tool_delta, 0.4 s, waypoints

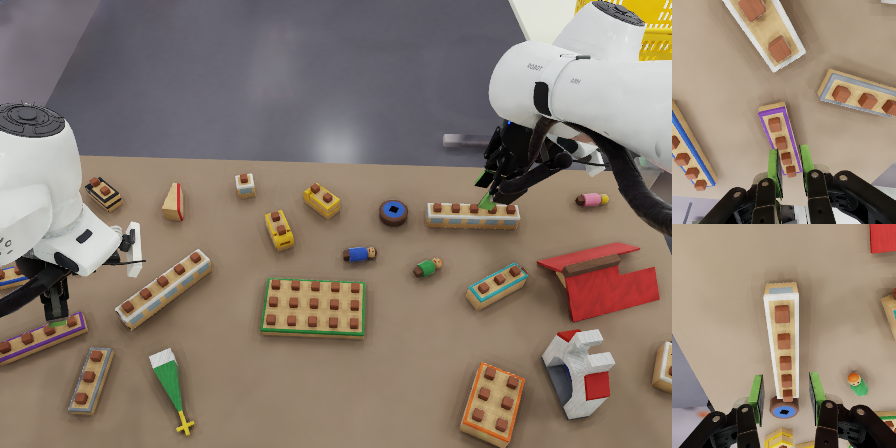R 253 698 625, -27 96 1, -4 -1 -100, 45. L -405 703 401, -26 96 -10, 39 1 -92, 20. Camera 778, 0 78 62, 100 0 0

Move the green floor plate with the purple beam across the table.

R500500500500500500501 L497490507497502494499
